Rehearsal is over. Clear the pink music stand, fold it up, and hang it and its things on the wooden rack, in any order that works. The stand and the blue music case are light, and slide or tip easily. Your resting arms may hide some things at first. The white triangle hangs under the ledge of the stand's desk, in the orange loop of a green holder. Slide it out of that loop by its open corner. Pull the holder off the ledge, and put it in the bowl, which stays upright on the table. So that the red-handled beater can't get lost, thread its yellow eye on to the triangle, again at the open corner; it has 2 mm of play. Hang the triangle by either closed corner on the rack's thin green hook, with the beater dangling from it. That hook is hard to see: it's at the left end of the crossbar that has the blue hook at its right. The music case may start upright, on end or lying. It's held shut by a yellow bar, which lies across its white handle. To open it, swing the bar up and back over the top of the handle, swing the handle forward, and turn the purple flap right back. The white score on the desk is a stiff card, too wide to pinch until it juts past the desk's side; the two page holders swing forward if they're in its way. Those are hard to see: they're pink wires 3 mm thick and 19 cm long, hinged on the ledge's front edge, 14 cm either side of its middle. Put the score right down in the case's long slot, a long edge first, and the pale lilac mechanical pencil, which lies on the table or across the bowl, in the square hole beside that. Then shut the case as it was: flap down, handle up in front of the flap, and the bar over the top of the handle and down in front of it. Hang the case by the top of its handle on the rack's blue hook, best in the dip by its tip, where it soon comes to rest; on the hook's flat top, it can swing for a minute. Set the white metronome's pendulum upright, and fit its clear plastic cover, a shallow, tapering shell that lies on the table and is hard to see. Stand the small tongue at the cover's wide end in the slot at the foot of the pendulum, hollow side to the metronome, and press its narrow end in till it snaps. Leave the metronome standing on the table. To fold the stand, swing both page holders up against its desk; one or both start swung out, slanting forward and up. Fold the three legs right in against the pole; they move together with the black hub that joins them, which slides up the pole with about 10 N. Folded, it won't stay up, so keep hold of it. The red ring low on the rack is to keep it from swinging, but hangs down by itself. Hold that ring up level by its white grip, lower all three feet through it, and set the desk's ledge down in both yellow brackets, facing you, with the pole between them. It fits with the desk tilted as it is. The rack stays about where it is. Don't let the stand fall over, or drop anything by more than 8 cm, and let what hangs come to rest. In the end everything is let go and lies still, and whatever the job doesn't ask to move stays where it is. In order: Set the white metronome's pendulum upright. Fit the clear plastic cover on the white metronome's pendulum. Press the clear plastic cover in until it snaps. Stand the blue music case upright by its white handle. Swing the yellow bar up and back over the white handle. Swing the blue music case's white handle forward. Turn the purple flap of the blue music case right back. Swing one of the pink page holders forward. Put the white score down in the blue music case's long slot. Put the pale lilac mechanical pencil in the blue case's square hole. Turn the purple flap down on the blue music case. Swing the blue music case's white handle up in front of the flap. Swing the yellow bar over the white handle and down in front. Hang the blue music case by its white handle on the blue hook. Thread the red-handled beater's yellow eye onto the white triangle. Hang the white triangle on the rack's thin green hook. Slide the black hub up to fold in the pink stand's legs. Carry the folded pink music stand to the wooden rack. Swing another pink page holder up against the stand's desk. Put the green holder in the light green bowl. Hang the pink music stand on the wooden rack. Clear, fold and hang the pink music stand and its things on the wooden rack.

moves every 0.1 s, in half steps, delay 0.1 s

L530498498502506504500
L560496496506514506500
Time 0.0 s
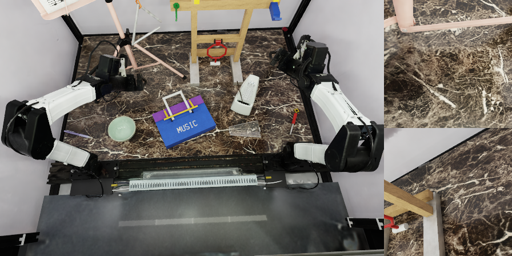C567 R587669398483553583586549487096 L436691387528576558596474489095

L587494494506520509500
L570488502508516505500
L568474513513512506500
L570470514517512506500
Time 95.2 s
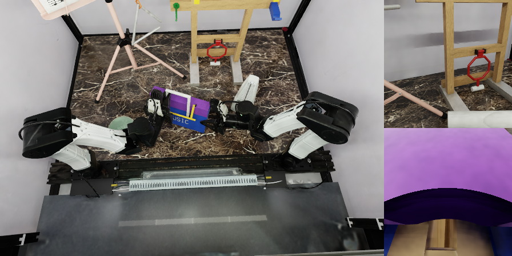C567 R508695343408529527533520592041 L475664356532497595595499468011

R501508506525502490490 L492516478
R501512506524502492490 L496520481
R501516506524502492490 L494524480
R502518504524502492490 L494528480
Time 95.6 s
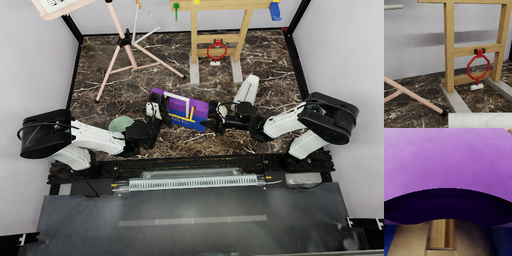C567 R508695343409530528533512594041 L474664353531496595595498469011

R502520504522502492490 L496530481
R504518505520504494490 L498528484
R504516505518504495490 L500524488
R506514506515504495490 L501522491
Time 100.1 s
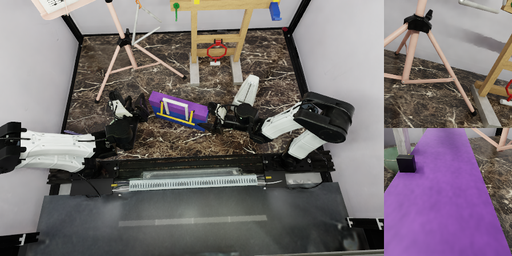C567 R506692344409523533534499594069 L446664354507506600593463495051

R513544494493502486500 L507526552469506482500
R513544494493502486500 L507528548464508482500
R512542493491500487500 L513534535465510484500
R513538494493500488500 L512536529465510484500
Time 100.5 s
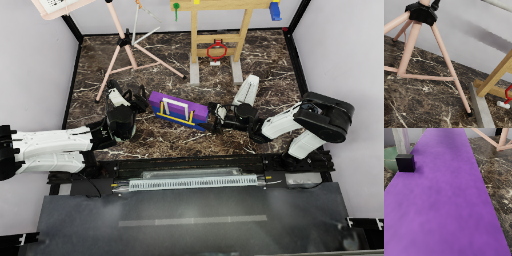C567 R506693344409525533534499594069 L445665362509517598588453500055

R510528495494500491500 L509532523468508487500
R505514496 L509532520470508488507
L508528517473506487507
L508526517471506486505
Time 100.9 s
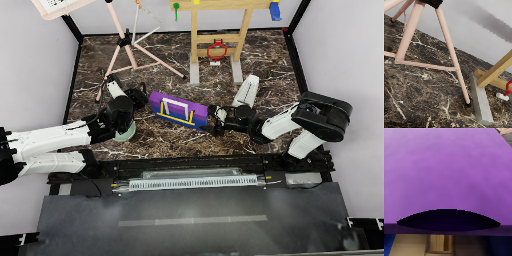C567 R508697343410530532534500594069 L445667366513528595585448504060

R499496502 L508526517471504486500
R499496502 L507524514474504488500
R499496502 L508522510481502493500
R498496499 L508522505486502496500
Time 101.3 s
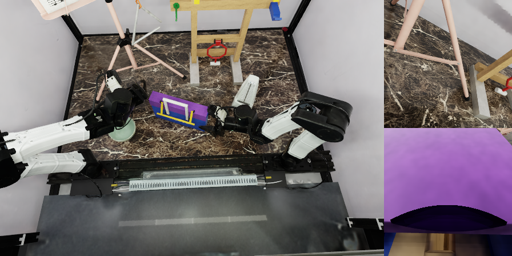C567 R508697343410530532534500594069 L445669368516537592582444508062

R498496499 L507516504491500496500
L506510506493500496500
R499496502 L505506508495498497500
R499496502 L502504508
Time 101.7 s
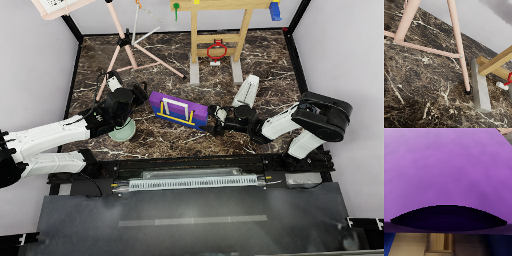C567 R508697343410530532534500594069 L446670368518540590582444509062

R499496502 L502504508
L501502506
hold
hold
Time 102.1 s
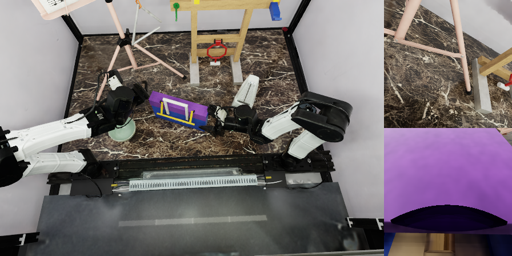C567 R508697343410530532534500594069 L446671369517542589582443511062

hold
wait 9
R524490492 L498508506487500491500
R549480484 L499514513472502484500
R572476473504500500500 L499522516459502478505
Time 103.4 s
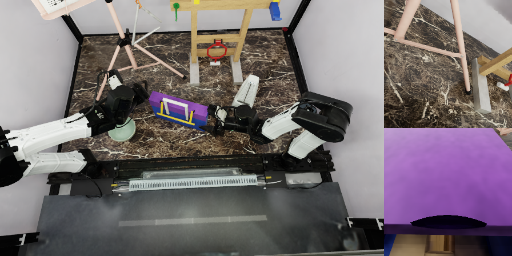C567 R509696343410529533534500594069 L446671370517543589581442512062

R584480466505500496500 L503532509451504476505
R562500464519498489500 L509544497445506474506
R541518462530498479500 L509550489444506473500
R520530465541500474500 L510548485442506472500
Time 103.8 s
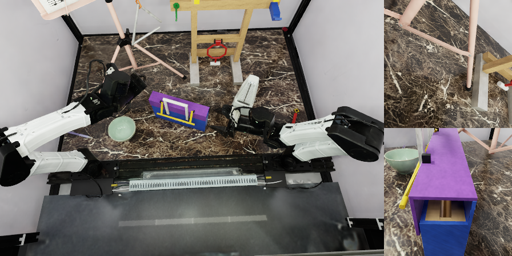C567 R518687339409521536536495593069 L445672374521557579573437526068

R511532469546502473500 L510544480442504472500
R506516475554504475500 L512540477442504472505
R505502484556506479500 L515540474442504472505
R503490485560508481506 L514540471442502472500
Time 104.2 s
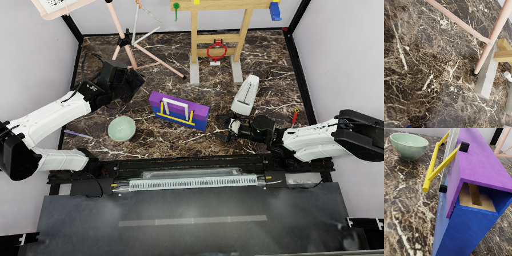C567 R519690333410523538532474591069 L444677375529572563564436543072

R503484485561508482506 L513538468442502472500
R503482485561510482505 L514534467442500472500
R503482488561512480500 L514532467442500472500
R502482489559514479500 L516530465442500472500
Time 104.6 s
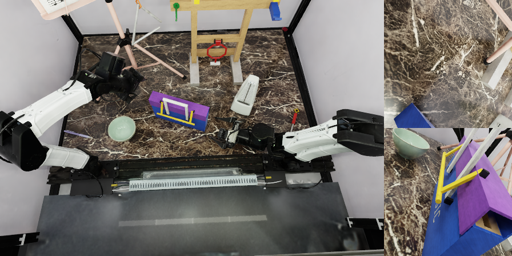C567 R517686329411517543529448581075 L445681374537581545555442560074

R499484490558516476500 L517528463440500471500
R491480492558518476500 L519526460440498471500
R483474494557520475500 L520522458440498471500
R473470502555524474506 L521520456440498471500
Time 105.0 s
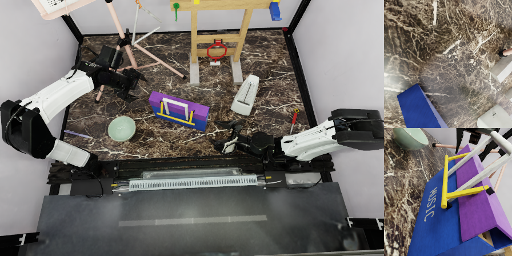C567 R516685325414515549524426563075 L445685373545585525547453575074

R470472507552528472505 L521518456440498471500
R468480513546534470505 L521516456437498471500
R469490515541538467500 L522514455437498471500
R480494516529532474500 L520508458452498479500
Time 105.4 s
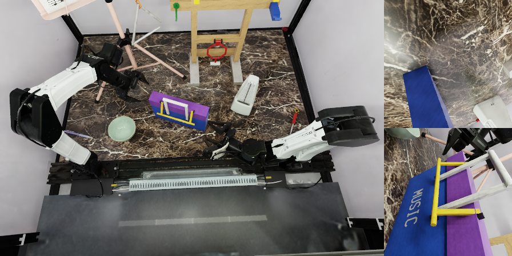C567 R510681324421511560520412542081 L447689371554584506540468586074

R485502519526532474500 L520504458455498478500
R491510521522532474500 L520500458458498480500
R487514516520532473500 L518498464458498480500
R492510509514522478500 L513500468465498484500
